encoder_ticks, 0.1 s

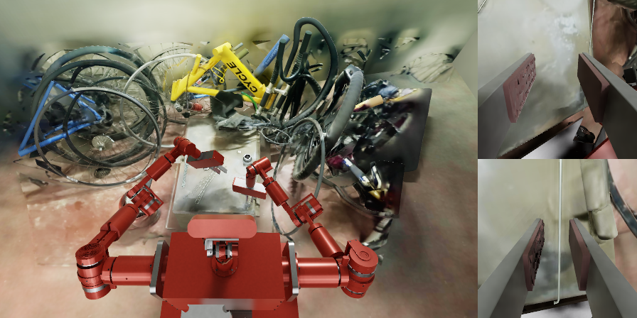R joints 156 -106 -126 -36 24 97 50, 454 -88 13, 6 -1 -100, -27 -96 0, 20. L joints -145 -97 138 -54 -56 74 -31, 549 54 132, 6 -54 -84, -20 -83 52, 34. Camera -190 -42 1325, 56 1 -83, 1 -100 0
3825,846,619,1633,2325,3154,2613,20,396,939,3619,1436,1407,2889,1699,34

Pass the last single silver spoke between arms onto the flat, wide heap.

3824,846,620,1634,2323,3154,2611,0,397,941,3618,1439,1407,2887,1703,34
